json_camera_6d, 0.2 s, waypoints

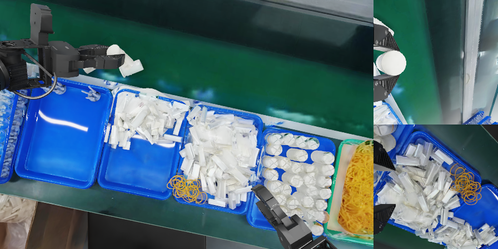R 199 197 718, -32 -40 86, -35 -79 -50, 57. L -190 -186 702, 66 -24 71, 70 54 -47, 39. Camera 920, 1 -3 -100
{"right": {"position": [0.199, 0.197, 0.718], "rotation": [-0.881, 0.460, -0.112, -0.351, -0.793, -0.498], "gripper": 0.057}, "left": {"position": [-0.190, -0.186, 0.702], "rotation": [0.268, -0.807, -0.526, 0.701, 0.538, -0.468], "gripper": 0.039}}

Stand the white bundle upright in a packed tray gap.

{"right": {"position": [0.185, 0.190, 0.714], "rotation": [-0.872, 0.473, -0.123, -0.329, -0.754, -0.569], "gripper": 0.058}, "left": {"position": [-0.177, -0.166, 0.695], "rotation": [0.247, -0.828, -0.503, 0.651, 0.526, -0.547], "gripper": 0.025}}
